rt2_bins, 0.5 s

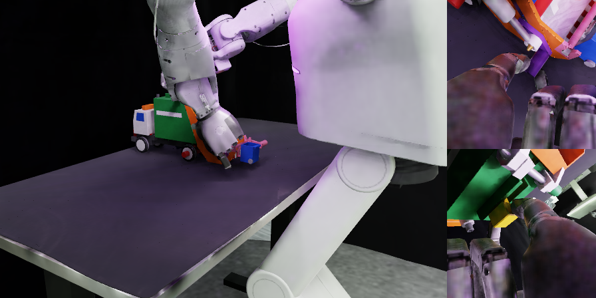R 553 12 195, -3 51 -86, -100 -4 1, 23, tips -39 -79 198, -35 -110 197, -18 -75 99, 1 -78 91, 19 -87 80. L 351 78 40, 36 -69 -62, -88 -4 -46, 13, tips -40 85 193, -39 106 194, -17 75 101, 3 76 93, 21 82 84. Camera -227 922 338, 54 -80 -26, -83 -56 0

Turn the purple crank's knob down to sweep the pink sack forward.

0 128 128 128 128 128 128 254 128 128 128 128 128 128 128 128 128 128 128 128 128 128 128 131 128 123 128 139 128 255 128 128 128 128 128 128 128 128 128 128 128 128 128 128 128
